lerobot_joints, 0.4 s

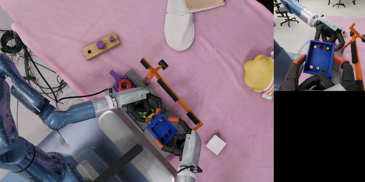R joints 30 -79 23 -118 -53 41 1, 320 -22 207, -25 82 -51, 97 25 -6, 63, tips 29 91 127, 23 145 141, 4 69 73, -14 77 67, -33 79 67. L joints -22 -101 -17 -110 59 56 0, 330 26 180, 3 -97 -24, 99 6 -10, 13, tips -18 98 110, -2 111 145, 7 71 81, 25 77 72, 45 80 77. Camera 223 -9 1374, 10 11 -99, 74 -67 0
{"right_j1.pos": 30.2, "right_j2.pos": -79.3, "right_j3.pos": 23.1, "right_j4.pos": -118.2, "right_j5.pos": -52.6, "right_j6.pos": 40.6, "right_j7.pos": 1.4, "right_grip.pos": 60, "right_thumb_x.pos": 29.1, "right_thumb_y.pos": 91.2, "right_thumb_z.pos": 127.4, "right_index_x.pos": 22.6, "right_index_y.pos": 144.6, "right_index_z.pos": 140.7, "right_middle_x.pos": 3.6, "right_middle_y.pos": 69.1, "right_middle_z.pos": 73.4, "right_ring_x.pos": -13.6, "right_ring_y.pos": 77.3, "right_ring_z.pos": 67.5, "right_little_x.pos": -32.5, "right_little_y.pos": 79.4, "right_little_z.pos": 67.3, "left_j1.pos": -21.5, "left_j2.pos": -100.9, "left_j3.pos": -17.4, "left_j4.pos": -109.7, "left_j5.pos": 59.3, "left_j6.pos": 56.3, "left_j7.pos": 0.3, "left_grip.pos": 13, "left_thumb_x.pos": -18.3, "left_thumb_y.pos": 97.9, "left_thumb_z.pos": 109.7, "left_index_x.pos": -2.2, "left_index_y.pos": 111.1, "left_index_z.pos": 145.4, "left_middle_x.pos": 7.0, "left_middle_y.pos": 71.3, "left_middle_z.pos": 80.6, "left_ring_x.pos": 24.7, "left_ring_y.pos": 76.8, "left_ring_z.pos": 71.6, "left_little_x.pos": 45.1, "left_little_y.pos": 79.6, "left_little_z.pos": 77.1}

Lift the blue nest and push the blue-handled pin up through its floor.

{"right_j1.pos": 30.2, "right_j2.pos": -79.3, "right_j3.pos": 23.0, "right_j4.pos": -118.1, "right_j5.pos": -52.6, "right_j6.pos": 40.5, "right_j7.pos": 1.4, "right_grip.pos": 16, "right_thumb_x.pos": 29.1, "right_thumb_y.pos": 91.0, "right_thumb_z.pos": 127.6, "right_index_x.pos": 22.6, "right_index_y.pos": 144.5, "right_index_z.pos": 140.7, "right_middle_x.pos": 3.6, "right_middle_y.pos": 69.1, "right_middle_z.pos": 73.4, "right_ring_x.pos": -13.6, "right_ring_y.pos": 77.3, "right_ring_z.pos": 67.5, "right_little_x.pos": -32.5, "right_little_y.pos": 79.4, "right_little_z.pos": 67.3, "left_j1.pos": -22.5, "left_j2.pos": -100.7, "left_j3.pos": -18.2, "left_j4.pos": -111.7, "left_j5.pos": 57.1, "left_j6.pos": 57.1, "left_j7.pos": 2.4, "left_grip.pos": 0, "left_thumb_x.pos": -18.3, "left_thumb_y.pos": 97.8, "left_thumb_z.pos": 110.0, "left_index_x.pos": -2.2, "left_index_y.pos": 111.0, "left_index_z.pos": 145.3, "left_middle_x.pos": 7.0, "left_middle_y.pos": 71.3, "left_middle_z.pos": 80.6, "left_ring_x.pos": 24.7, "left_ring_y.pos": 76.8, "left_ring_z.pos": 71.6, "left_little_x.pos": 45.1, "left_little_y.pos": 79.6, "left_little_z.pos": 77.2}
